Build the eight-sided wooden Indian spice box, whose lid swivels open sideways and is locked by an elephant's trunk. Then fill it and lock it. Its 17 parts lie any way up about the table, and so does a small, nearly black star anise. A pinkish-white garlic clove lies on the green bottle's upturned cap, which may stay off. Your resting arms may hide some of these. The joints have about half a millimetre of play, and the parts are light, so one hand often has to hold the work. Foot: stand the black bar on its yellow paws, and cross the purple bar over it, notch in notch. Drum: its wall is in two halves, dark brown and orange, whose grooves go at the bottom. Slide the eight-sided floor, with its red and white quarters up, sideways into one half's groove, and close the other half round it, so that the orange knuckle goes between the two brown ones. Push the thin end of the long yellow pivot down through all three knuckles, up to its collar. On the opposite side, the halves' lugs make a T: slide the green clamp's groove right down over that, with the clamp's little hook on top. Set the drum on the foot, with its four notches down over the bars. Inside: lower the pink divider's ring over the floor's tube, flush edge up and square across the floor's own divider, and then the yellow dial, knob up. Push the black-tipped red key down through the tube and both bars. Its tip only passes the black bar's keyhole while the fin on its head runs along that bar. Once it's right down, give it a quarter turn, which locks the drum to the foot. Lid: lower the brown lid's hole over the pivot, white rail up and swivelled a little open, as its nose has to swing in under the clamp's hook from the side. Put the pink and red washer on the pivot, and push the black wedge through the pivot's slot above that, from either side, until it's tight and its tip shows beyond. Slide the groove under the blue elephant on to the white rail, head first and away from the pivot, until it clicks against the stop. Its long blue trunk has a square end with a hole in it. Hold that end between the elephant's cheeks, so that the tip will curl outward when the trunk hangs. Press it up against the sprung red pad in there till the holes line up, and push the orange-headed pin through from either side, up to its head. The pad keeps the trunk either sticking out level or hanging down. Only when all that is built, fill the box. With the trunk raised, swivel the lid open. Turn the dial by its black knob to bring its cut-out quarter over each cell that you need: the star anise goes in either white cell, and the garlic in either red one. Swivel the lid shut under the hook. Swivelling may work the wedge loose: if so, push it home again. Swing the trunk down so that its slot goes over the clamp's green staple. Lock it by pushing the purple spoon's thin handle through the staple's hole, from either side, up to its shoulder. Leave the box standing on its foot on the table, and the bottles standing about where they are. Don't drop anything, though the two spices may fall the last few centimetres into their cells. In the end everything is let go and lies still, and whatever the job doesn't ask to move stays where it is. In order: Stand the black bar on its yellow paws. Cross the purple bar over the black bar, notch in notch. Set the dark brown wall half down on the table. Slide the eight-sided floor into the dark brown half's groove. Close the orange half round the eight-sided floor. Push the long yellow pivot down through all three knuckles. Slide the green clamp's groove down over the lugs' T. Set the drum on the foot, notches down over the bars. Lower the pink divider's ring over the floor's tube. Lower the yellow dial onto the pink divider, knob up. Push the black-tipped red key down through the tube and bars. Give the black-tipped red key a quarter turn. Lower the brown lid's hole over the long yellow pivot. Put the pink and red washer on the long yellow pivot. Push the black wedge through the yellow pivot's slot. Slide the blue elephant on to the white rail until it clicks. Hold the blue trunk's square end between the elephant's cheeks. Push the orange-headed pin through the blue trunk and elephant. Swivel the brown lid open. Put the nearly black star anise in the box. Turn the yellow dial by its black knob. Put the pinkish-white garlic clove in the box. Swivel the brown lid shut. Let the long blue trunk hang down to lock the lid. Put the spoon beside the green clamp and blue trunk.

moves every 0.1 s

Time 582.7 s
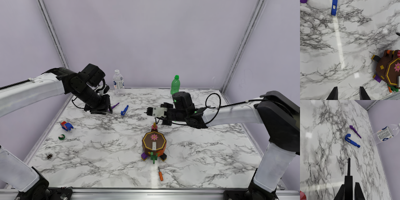C540 R505631380425545548511437577009 L455619369531591529595471491031

R517491482477488518491 L542487501481481486500
R518489480477488517491 L542489501480481487500
R518486479477488518492 L541491500480480488500
R519485478477489518491 L541493499479480488500
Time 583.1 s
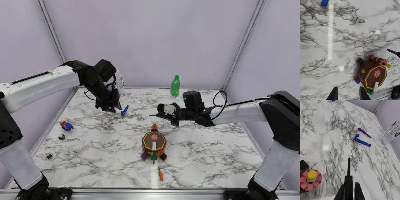C540 R513632378416544533514458590009 L465618372534592520592463514031

R521485476477488517491 L541494497479480489500
R521484474477488517491 L540495496479480490500
R522483473477488517492 L540496494479480491500
R523483471477488517491 L540498493478480492500
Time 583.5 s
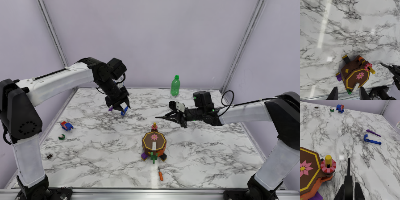C540 R522632374409538519513482597009 L475619374538592510584461538031

R519493473480488516492 L539499492478480493500
R516503475483489514492 L539500491477480493500
R507510481490490511492 L537502489477480494500
R501516487495492508492 L537503488477480495500
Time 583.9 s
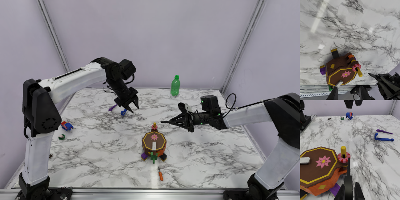C540 R527635369405530508509500600009 L485622375540592501573467560031

R494513492498494505492 L536504487476480496500
R490507494500495504492 L536505486476480497500
R491498496502496504492 L527502485481485498500
R493495496502497503492 L524501484483486499500
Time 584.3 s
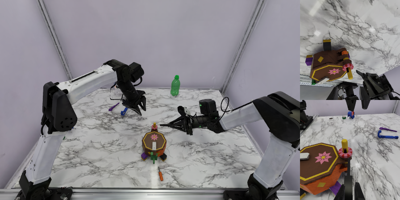C540 R526639369404528507507501600009 L492626375542590492561479577031

R495496495501497503492 L522500483484488499500
R496497495500497502492 L523499485485488498500
R496498495499497502492 L519500486487492498500
R496498495499497501492 L517500485488493499500
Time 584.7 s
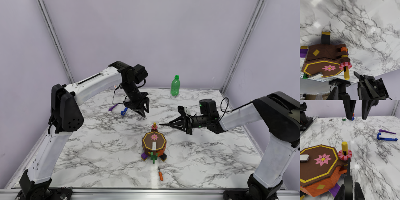C540 R526638369404527507507500600009 L496628374542590487552488584031

R497499495499497501492 L516498486490494499500
R498499496 L517497486490494499500
R499499498 L517499485490494499500
L516500485490494499500
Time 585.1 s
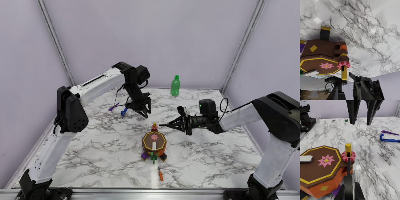C540 R525638367404526505505501600009 L499629374543589484547493588031

L515500485489494499500
L514497486491496498500
L512495487494497498500
L510495486495499498500
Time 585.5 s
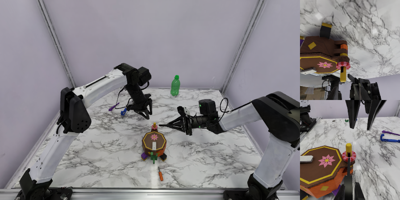C540 R525638367403526504505501600009 L500630373543588482543498590031

L509494487496500498500
L508494487496500498500
L508494487496500498500
L507494489497500498500
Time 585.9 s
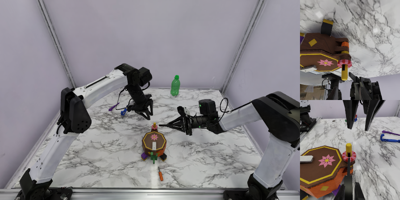C540 R525638367403526504505501600009 L502630371544588480542499591031

L505495492
L502496496
L499496499
L498497500
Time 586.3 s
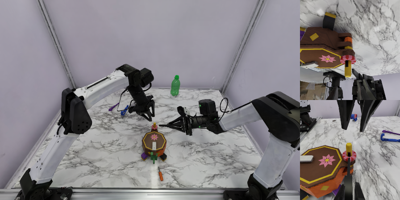C540 R525638367404526504505501600009 L503630369545587478543501590031

L498497500
L499497500
L499496500
L500496500
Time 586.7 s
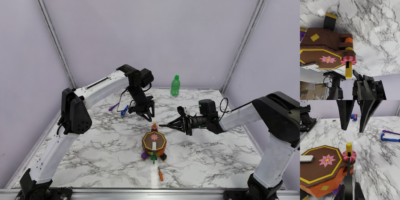C540 R525638367404526504505501600009 L503630369544587478543501590031

L500496500
L500496501
L500498501
hold
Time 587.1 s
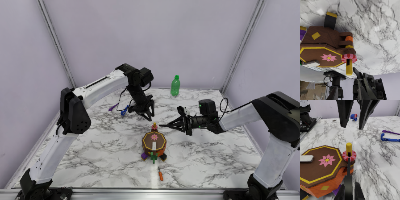C540 R525638367404526504505501600009 L503629369545587478543501590031

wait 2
L504508499
L506514498
L508518497
L508515500
L510510501
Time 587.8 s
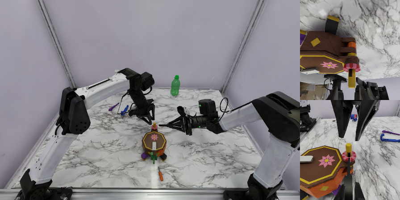C540 R525638367404526504505501600009 L504634368543587477543503590031

L509507502
L507506502
L506507501
L506507501
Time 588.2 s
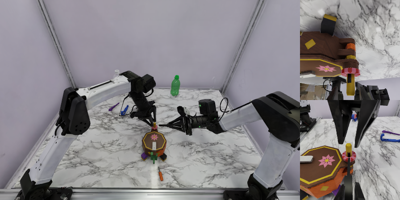C540 R525638367404526504505501600009 L505637367544587477543502590031

L507507501
L506505502
L503504502
L502504502
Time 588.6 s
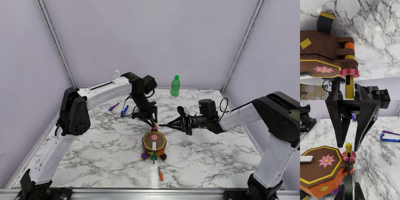C540 R525638367404526504505501600009 L507637367545586478543501590031

L500504502
L500503502
L500502502
L500501502
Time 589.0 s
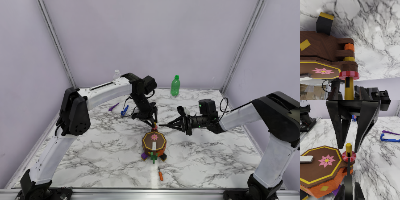C540 R525638367404526504505501600009 L507638367545587478543501590031

hold
hold
hold
hold
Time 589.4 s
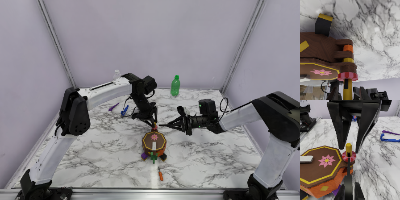C540 R525638367404526504505501600009 L507638368545587479542500591031

hold
L500500500500500501476
L500500500500500501476
L500500500500500501486
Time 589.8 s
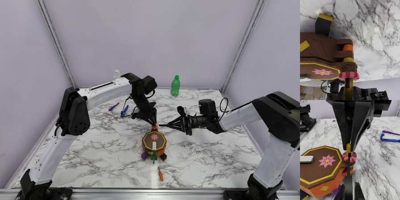C540 R525638367404526504505501600009 L507638368545587479542500591011

hold
hold
hold
hold
hold
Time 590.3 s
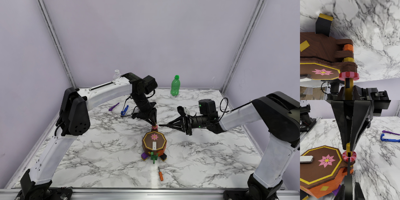C540 R525638367404526504505501600009 L507638367544588480542500591011

hold
L502501500
L502501499
L502502499
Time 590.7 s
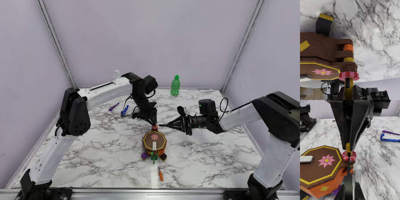C540 R525638367404526504505501600009 L507638367543588480543500590011

L502501499
L502501499
L502501499
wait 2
L500501498
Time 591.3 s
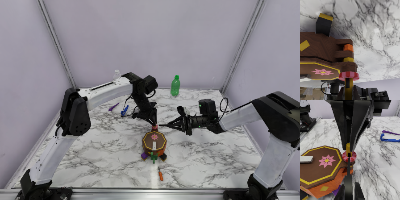C540 R525638367404526504505501600009 L507638367543588480543500590011

hold
R498501500
R496501500501500501492 L501501498
R495501500 L500501498
R494501501501500502492
R494500502501500503492
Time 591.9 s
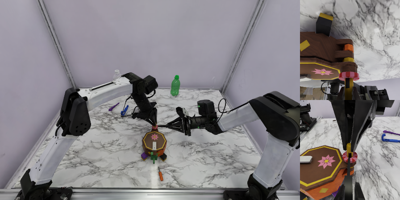C540 R524639367403526504504501600009 L507638367544588480543500590011

R494500502501501503492
R496499501
R498498500
hold
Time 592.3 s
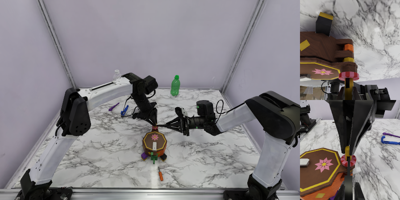C540 R522639368403524504504500600009 L508638367544587479543500590011

hold
hold
R500500500
hold
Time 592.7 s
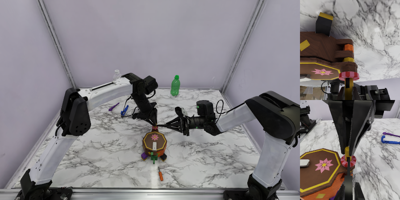C540 R522639368403524504504501600009 L508638367544587479543500590011

R499500499
hold
R498501499
R497501499
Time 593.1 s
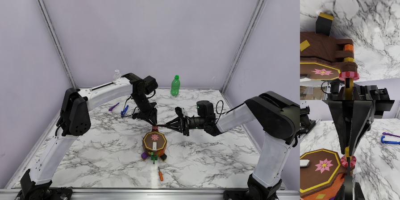C540 R522639368403523505505501600009 L508638367544587479543500590011

R497501499
R496501499
R495501499
R494501498
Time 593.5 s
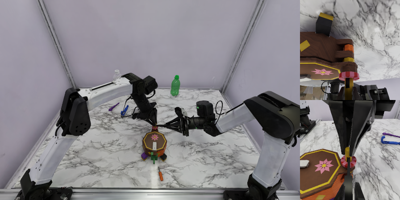C540 R522639367403523505505500600009 L507638367544587479542501591011

R495500499
hold
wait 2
R496500501499499500492
R493501501
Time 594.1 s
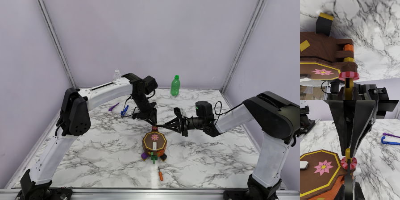C540 R521640367403523505505500600009 L507638367544587479542501591011

R490501501
R489500502500498500492
R491499502
R493499502
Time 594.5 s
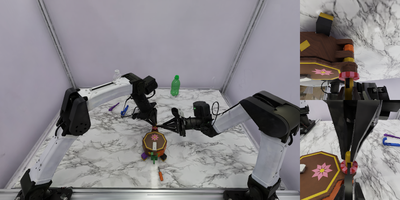C540 R518640367403523504504500600009 L507638367544587479542501591011

R494499501
R494499501
R493499501
R493499502
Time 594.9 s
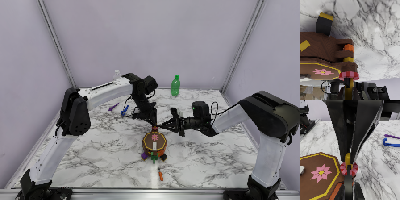C540 R517640367403523504504499600009 L507638367544587479542501591011

R492499501
R492499501
R491499501
R492499501
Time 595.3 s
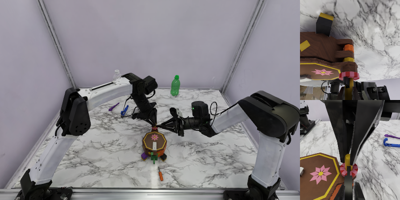C540 R516640367403523504504500600009 L507638367544587479542501591011

R493498502
R494498501
R494499501
R494498501
R494498501
R494498501
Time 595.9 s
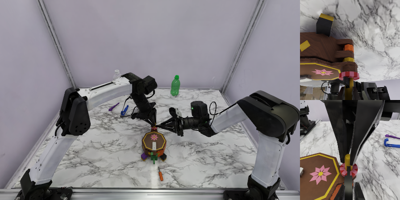C540 R515640368403523503503500600009 L506638367543588479542502591011

R496499501 L502500502
R497499500 L503500502
R498499500 L504500501
L504500501
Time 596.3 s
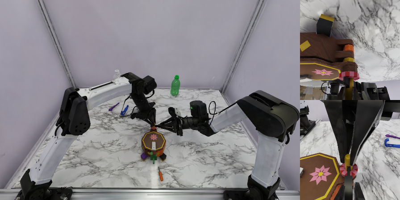C540 R515640368403524503503501600009 L506638367543588478542502591011

L504500501
L504500501
L504500501
L504500501
L504500501
L504500501
L504500501
L504500501
R499498500500500500520 L504500501501501498520
R499498499500500500520 L504500501501501498520
R500499499500500500518 L503500501500500499516
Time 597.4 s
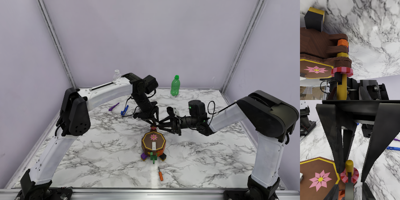C540 R513639367403523502502499600027 L509637368546586481543497590030

R506503501 L492503498497499503500
R508503502 L489503499496499504500
R507503501 L490503498496499504500
R506503501 L491503496496499504500
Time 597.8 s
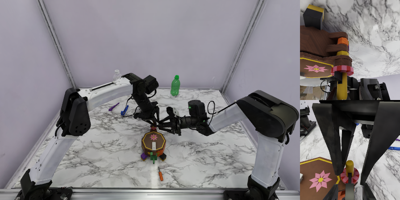C540 R513639368403523503503500600028 L509637367546586480543498590030

R506503500 L493502498498500503500
R504502498 L495500500
R503502496 L497500502
R502501496 L498500503
